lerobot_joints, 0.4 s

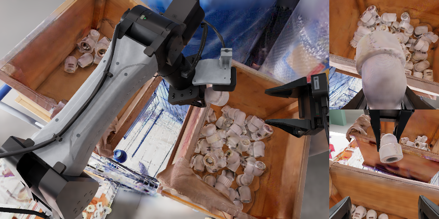R joints 35 83 53 13 -44 -17, 275 -63 249, 16 96 -21, 99 -15 8, 67. L joints -35 115 122 -80 29 57, 307 86 236, -6 -55 -83, -99 12 0, 32. Camera 62 178 704, 42 -1 -91, -1 -100 1
{"right_j1.pos": 34.9, "right_j2.pos": 83.4, "right_j3.pos": 53.4, "right_j4.pos": 13.1, "right_j5.pos": -44.2, "right_j6.pos": -16.9, "right_grip.pos": 69, "left_j1.pos": -35.1, "left_j2.pos": 114.9, "left_j3.pos": 122.3, "left_j4.pos": -80.1, "left_j5.pos": 29.0, "left_j6.pos": 57.3, "left_grip.pos": 33}

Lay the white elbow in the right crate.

{"right_j1.pos": 34.5, "right_j2.pos": 86.9, "right_j3.pos": 53.1, "right_j4.pos": 23.4, "right_j5.pos": -46.7, "right_j6.pos": -18.1, "right_grip.pos": 69, "left_j1.pos": -37.3, "left_j2.pos": 116.5, "left_j3.pos": 124.2, "left_j4.pos": -75.1, "left_j5.pos": 36.5, "left_j6.pos": 54.5, "left_grip.pos": 22}
